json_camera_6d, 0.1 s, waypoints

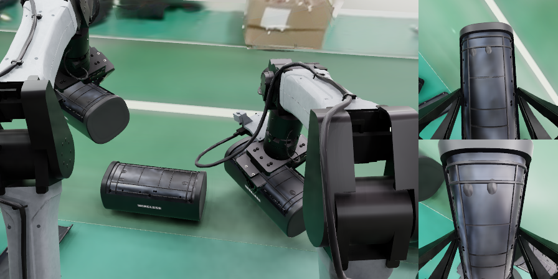R 124 70 747, -1 63 77, 83 -43 36, 96. L -275 -100 788, -25 44 86, 69 -54 48, 93. Camera 647, 0 -76 -64
{"right": {"position": [0.124, 0.070, 0.747], "rotation": [-0.556, -0.646, 0.523, 0.831, -0.428, 0.356], "gripper": 0.096}, "left": {"position": [-0.275, -0.100, 0.788], "rotation": [-0.682, -0.711, 0.169, 0.687, -0.544, 0.482], "gripper": 0.093}}

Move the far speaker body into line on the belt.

{"right": {"position": [0.114, 0.073, 0.735], "rotation": [-0.756, -0.529, 0.385, 0.650, -0.535, 0.539], "gripper": 0.059}, "left": {"position": [-0.308, -0.074, 0.743], "rotation": [-0.776, -0.626, 0.078, 0.531, -0.581, 0.617], "gripper": 0.059}}
